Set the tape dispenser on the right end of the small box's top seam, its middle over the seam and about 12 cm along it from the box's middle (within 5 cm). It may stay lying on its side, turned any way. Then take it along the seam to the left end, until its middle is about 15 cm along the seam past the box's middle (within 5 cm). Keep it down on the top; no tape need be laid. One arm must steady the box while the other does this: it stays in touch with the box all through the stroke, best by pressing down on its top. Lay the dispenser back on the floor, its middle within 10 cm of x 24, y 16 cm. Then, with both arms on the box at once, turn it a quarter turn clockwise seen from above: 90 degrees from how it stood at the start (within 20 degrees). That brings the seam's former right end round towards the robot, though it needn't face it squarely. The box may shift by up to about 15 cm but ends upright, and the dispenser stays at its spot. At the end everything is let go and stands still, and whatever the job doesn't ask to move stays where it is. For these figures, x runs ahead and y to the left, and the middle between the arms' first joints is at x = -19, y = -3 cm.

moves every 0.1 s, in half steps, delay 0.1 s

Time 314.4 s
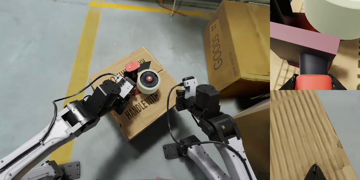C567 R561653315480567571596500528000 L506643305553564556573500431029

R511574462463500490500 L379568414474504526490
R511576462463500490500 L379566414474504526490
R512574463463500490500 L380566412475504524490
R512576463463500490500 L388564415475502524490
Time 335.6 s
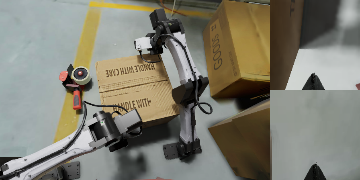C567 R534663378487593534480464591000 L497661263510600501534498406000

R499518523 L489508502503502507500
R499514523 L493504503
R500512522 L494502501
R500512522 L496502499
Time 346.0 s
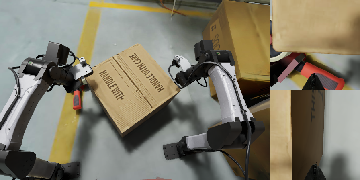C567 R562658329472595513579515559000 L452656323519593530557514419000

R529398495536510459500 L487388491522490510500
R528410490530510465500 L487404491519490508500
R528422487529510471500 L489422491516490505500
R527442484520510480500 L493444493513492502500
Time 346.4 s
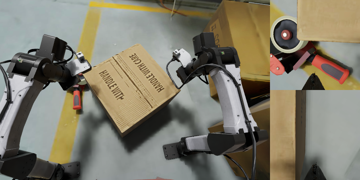C567 R564648332487596526580494560000 L451645322512593535557522421000

R523454484518508488500 L497456498513494499500
R519456486514506493500 L499462502512494496500
R513458487516506494500 L502462504513494494500
R512458486515506495500 L504460505513496494500
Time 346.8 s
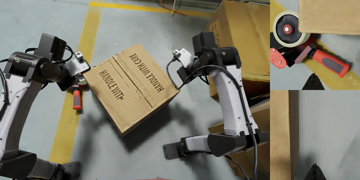C567 R566647331493596527580489559000 L450644320510593534557523421000

R510460488517504497500 L505460508516496494500
R510460488516504498500 L506460509516496494500
R510458488516504498500 L506460509516496494500
R510460488516504498500 L506460509516496494500
R509460487516504498500 L506460509516496494500
R509460487516504498500 L506460509516496494500
R510460488516504498500 L506460509515496491500
R509460487516504498500 L505460510515496491500
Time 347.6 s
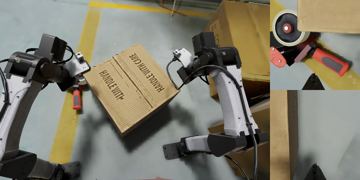C567 R566647331494596527581489558000 L450644320509594534557523421000

R509460487516504498500 L503460509515496491500
R509458487516504498500 L503460509516496494500
R509458487516504498500 L503460509516496494500
R509460487516504498500 L503460509516496494500
R510460488516504498500 L503460509515496491500
R510458488516504498500 L503460509515496491500
R509458487516504498500 L503460509515496491500
R509460487516504498500 L503460509516496494500
R510460488516504498500 L503460509516494494500
R510460488516504498500 L503460509516496494500
R509460487516504498500 L503462509516496494500
R509460487516504498500 L503462509514496493500
R510458488516504498500 L503462509516496494500
R510460488516504498500 L503462509516496494500
R510458488516504498500 L503462509514496493500
R510460488516504498500 L505462508514498493500
R509460487516504498500 L505462508514498493500
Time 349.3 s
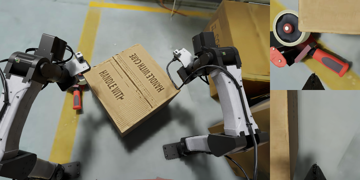C567 R566647331494596527581489558000 L450643320509593535558523422000

R510458488516504498500 L502464508513498494500
R510460488516504498500 L502466508515496495500
R510460488516504498500 L502466508513496494500
R510460488516504498500 L503466507513498494500
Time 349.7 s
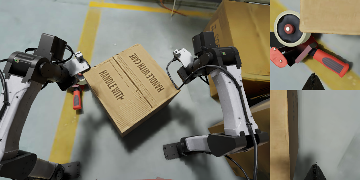C567 R566647331494596527581489558000 L450643320509593535558524422000

R509458487516504498500 L503466507513498494500
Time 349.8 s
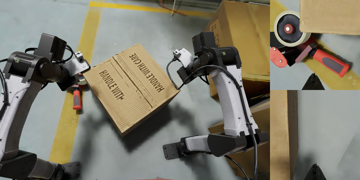C567 R566647331494596527581489558000 L450643320509593535558524422000

done
